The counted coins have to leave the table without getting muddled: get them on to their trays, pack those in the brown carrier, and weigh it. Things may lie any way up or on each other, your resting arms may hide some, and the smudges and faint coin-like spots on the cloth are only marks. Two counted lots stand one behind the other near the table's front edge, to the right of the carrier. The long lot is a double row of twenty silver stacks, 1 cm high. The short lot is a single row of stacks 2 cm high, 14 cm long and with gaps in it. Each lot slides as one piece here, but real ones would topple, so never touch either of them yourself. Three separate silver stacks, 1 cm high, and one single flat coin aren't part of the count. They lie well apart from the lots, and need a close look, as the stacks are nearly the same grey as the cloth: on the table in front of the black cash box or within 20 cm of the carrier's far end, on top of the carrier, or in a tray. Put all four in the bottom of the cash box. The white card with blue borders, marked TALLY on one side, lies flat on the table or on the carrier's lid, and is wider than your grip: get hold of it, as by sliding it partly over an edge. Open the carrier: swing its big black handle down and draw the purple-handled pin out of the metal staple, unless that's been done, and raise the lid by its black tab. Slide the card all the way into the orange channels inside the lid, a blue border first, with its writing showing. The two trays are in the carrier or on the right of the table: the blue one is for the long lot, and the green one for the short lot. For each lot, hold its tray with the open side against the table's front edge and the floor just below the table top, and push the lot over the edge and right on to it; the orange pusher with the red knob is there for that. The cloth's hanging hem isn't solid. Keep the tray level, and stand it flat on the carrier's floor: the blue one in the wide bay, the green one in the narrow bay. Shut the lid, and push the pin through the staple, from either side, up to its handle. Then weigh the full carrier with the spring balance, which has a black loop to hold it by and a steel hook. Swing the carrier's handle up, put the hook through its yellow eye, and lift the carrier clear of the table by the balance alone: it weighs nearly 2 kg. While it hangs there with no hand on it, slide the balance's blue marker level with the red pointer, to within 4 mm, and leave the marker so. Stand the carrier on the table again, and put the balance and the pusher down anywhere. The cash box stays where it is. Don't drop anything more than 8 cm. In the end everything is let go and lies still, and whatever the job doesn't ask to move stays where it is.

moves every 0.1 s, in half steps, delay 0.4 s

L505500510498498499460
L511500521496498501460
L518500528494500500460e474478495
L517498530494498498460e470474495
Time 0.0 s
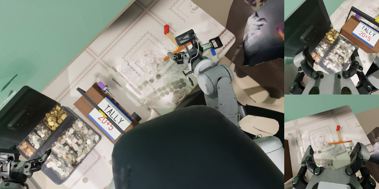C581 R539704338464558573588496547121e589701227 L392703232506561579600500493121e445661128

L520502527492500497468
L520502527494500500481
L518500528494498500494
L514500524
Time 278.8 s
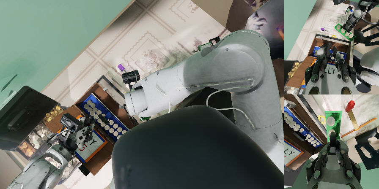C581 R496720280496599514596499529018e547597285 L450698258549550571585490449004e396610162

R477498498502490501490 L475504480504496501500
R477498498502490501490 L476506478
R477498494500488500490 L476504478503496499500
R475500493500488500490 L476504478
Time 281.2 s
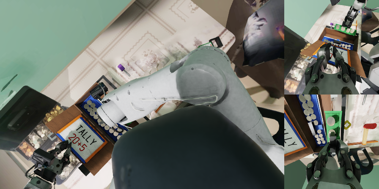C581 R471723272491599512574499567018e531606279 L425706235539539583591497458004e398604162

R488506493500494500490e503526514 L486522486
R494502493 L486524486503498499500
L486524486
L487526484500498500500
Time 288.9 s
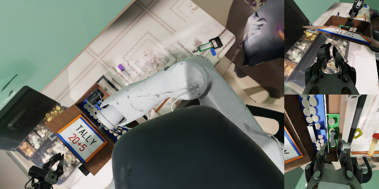C581 R466738272487598513568500573035e531626284 L409729220534531589593500464004e393629166

R511518570511502510500
R508522571509500510500
R511522570510500508500
R508522571511502510500
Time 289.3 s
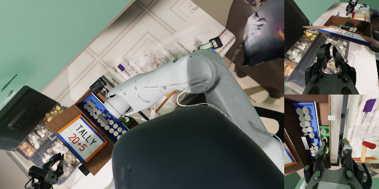C581 R466738286479596520568500573040e537625288 L409729220534531589593500464004e393629166

R508524571511502510500
R511524570509502510500
R509522569509500510500
R511522570509500510500
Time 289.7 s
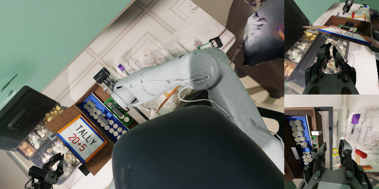C581 R467742300471592527568500574040e540628290 L409729220534531589593500464004e393629166

R510522565510502508500
R510516542507502505500
R505512532505500504500
R503512533505500504500
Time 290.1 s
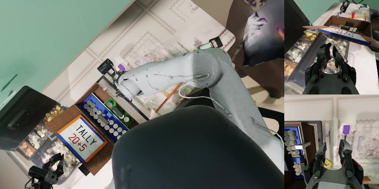C581 R467746313464587533568500574040e543632292 L409729220534531589593500464004e393629166

R507512534505500504500
R506510525
R505508521503500503500
R504506518
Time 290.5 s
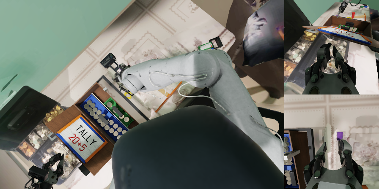C581 R468748322460584537568500573040e545636293 L409729220534531589593500464004e393629166

R505508515
R505506517502500501500
R505506517504500501500
R504506512
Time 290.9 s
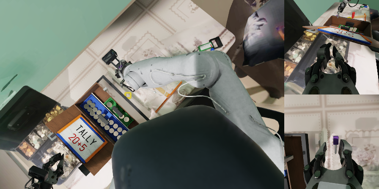C581 R468750327458582539568500573040e545638293 L409729220534531589593500464004e393629166

R504504508
R503502503
hold
hold
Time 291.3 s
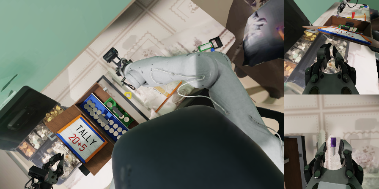C581 R469751330457581540568500573040e546639293 L409729220534531589593500464004e393629166

L508506507
L514512514503500499500
L519516518
L517516517
L517516519
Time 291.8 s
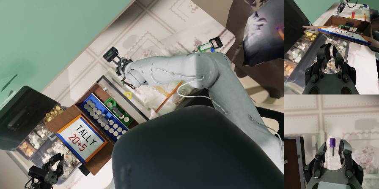C581 R469751331457581541568499573040e546640292 L410729220534532589593500464004e393630166

L517516519
L518516520
L515514516
L513496516
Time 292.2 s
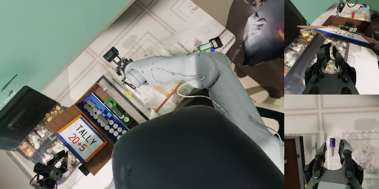C581 R469751331457581541568499573040e546640293 L413732223534531589593500464004e393633166

L512482513499500502500
L512474513
L512474513497500501500
L513472516
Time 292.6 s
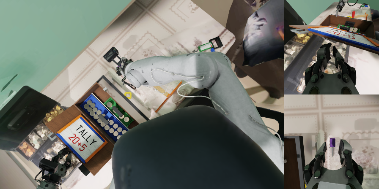C581 R469751331457581541568499573040e546640293 L416735227534530589593499464004e393636167

L513470516
L513472516499500502500
L513472516
L513470516497500501500
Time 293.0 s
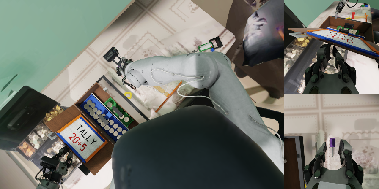C581 R469751331457581541568499573040e546640293 L418731229534533588594500465004e393631166

L513472516
L513470516497500501500
L513472516
L509478512
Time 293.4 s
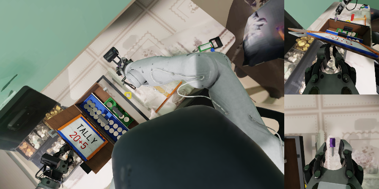C581 R469751331457581541568499573040e546640293 L421726232533534588594500465004e393626165

L510482512499502502500
L513482516
L518476521497500501500
L518476521
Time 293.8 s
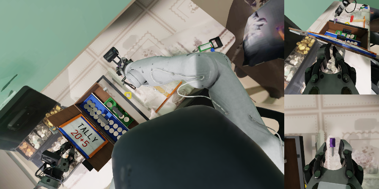C581 R469751331457581541568499573040e546640293 L423722234533536587594499465004e393621164

L518476520
L517478519497500501500
L512484513
L513484516
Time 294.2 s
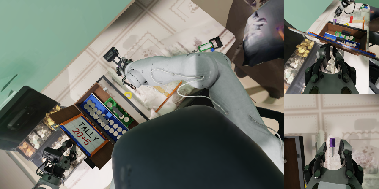C581 R469751331457581541568499573040e546640293 L426719237533539586594500465004e394617164

L517488519499500502500
L520486522497500501500
L520484522
L520484522497500501500
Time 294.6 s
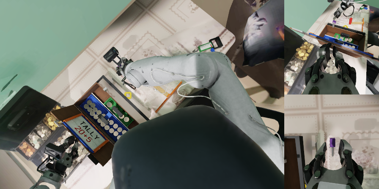C581 R469751331457581541568499573040e546640293 L429715240532540586594499465004e395615163

L520484522
L513488516e499492508
L515492516499500502500e497496509
L520496516496502501500
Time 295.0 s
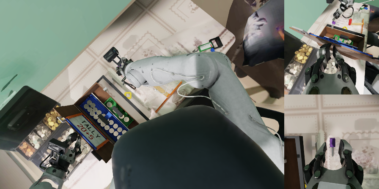C581 R469751331457581541568499573040e546640293 L433713244532543585594499465004e395614163

L527494520
L523494523497500501500
L523494523
L525492524497500501500
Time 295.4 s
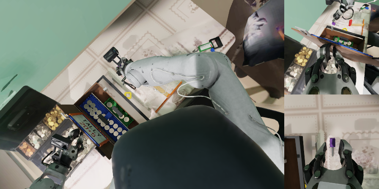C581 R469751331457581541568499573040e546640293 L435712247531544584594500465004e395613164

L517494517
L517496517
L518502520497500501500
L523502523
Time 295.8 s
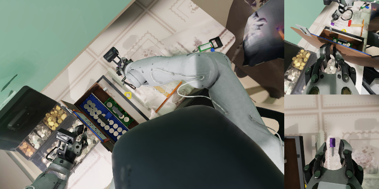C581 R469751331457581541568499573040e546640293 L439712251531547583594500465003e394615164

L525500524498502499500
L523500523498500499500
L523500523497500501500
L518500515
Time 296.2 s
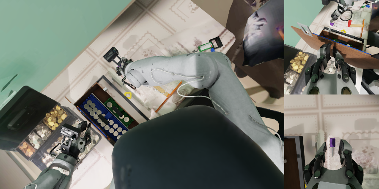C581 R469751331457581541568499573040e546640293 L443712255530549582594500465003e394618165

L517502517498500499500
L517508517
L522508521497500501500
L520510520
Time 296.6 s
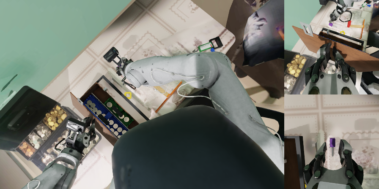C581 R469751331457581541568499573040e546640293 L447713259530551580594500465003e393623166

L520508522497502501500
L520510522
L513506517
L512510513497500501500
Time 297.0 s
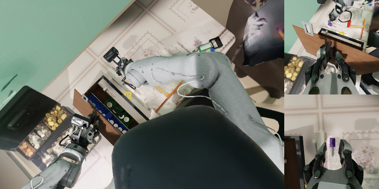C581 R469751331457581541568499573040e546640293 L450715262530553579594500465003e392628168

L512516515
L517516519497500501500
L515518518
L515518518497500501500
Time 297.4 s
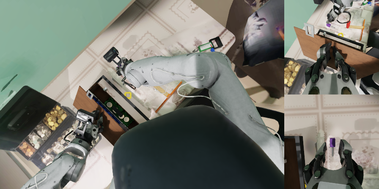C581 R469751331457581541568499573040e546640293 L454717266530555578593499464003e392634170

L515520518497500503500
L512512513
L511514510497500501500
L509522510
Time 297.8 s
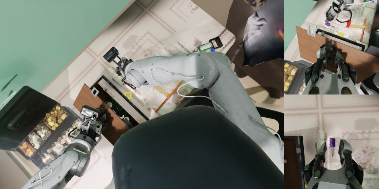C581 R469751331457581541568499573040e546640293 L457720269530557577593499465003e392640172

L510524512496500501500
L510526512
L510524512497500503500e511536506
L511526510e513536505
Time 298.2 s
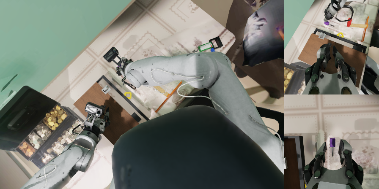C581 R469751331457581541568499573040e546640293 L459724271529559576593500465003e393645175

L508518507497500501500
L507520505496500501500
L506524507
L508526507496500501500
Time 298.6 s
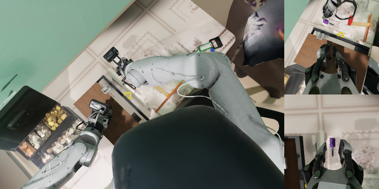C581 R469751331457581541568499573040e546640293 L461729274528561574593500464003e395651177

L508528507
L506516507
L505520504497500503500
L505524504
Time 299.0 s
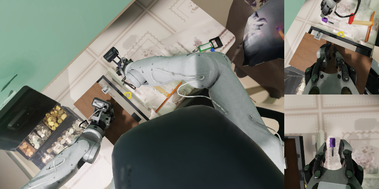C581 R469751331457581541568499573040e546640293 L462733275528563572594500465003e396656179

L507528505496500501500
L503520503
L494502493503500499540
L485494482510500497540
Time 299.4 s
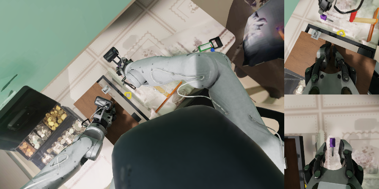C581 R469751331457581541568499573040e546640293 L464737276527565571594500465003e398659181

L479490475510500497531
L482490474510500497512
L482490479510500497500
L484492479508500496500
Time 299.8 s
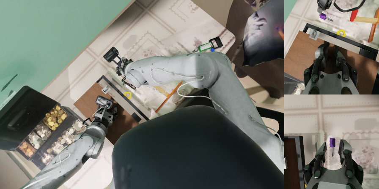C581 R469751331457581541568499573040e546640293 L463739277527564572594500465024e398660181

L487492483508500496500
L489494483505500498500
L488496485505500498500
L488494485505500498500
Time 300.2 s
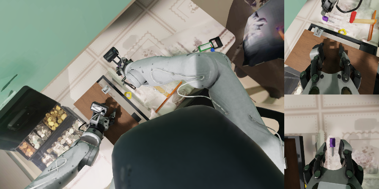C581 R469751331457581541568499573040e546640293 L460737273529557577594500465045e397656177

L488496485505500498500
L490498488
L491500488503500499500
L493498489504500499500
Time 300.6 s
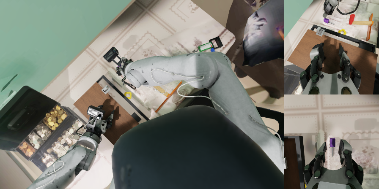C581 R469751331457581541568499573040e546640293 L458735271530553579593500464045e396653174

L493498489
L491498488503500499500
L493496491e502496488
L493500489503500499500
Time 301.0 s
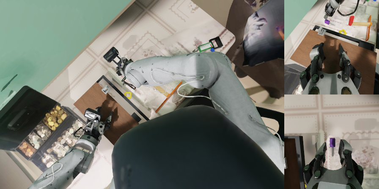C581 R469751331457581541568499573040e546640293 L456733269531549581593500464045e395651173

L491498490504500499500
L491498490
L493498491503500499500
L495496492505500498500
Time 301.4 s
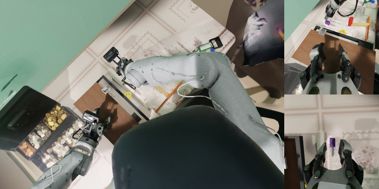C581 R469751331457581541568499573040e546640293 L455732268532547582593500464045e395650171

L493498491
L495502492
L498502495
L499502496
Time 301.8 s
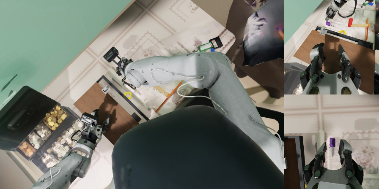C581 R469751331457581541568499573040e546640293 L454731267532544584593500464045e395649170

hold
hold
hold
hold
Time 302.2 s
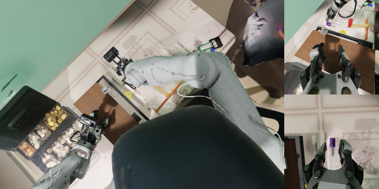C581 R469751331457581541568499573040e546640293 L453731266532543584593500464045e395648170

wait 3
R500512500 L496494499507502505481
R501524498 L492488497513504511481
R501532496 L489488496514506514487
R500532494 L489488496512508513500
R499532497 L487486495513508516500
R497532497 L487482495517508517500
